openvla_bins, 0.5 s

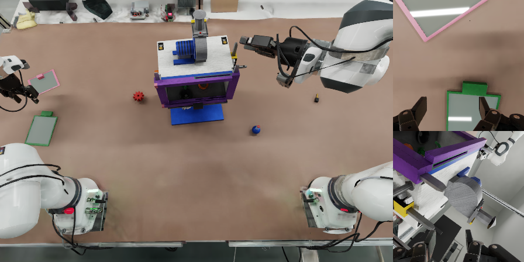R 155 -278 636, -84 -37 39, -45 9 -89, 44. L -794 -138 958, -5 53 85, 100 1 5, 74. Camera 935, -1 -35 -94

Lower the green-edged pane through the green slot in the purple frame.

128 128 128 128 128 128 130 130 128 129 128 129 130 217
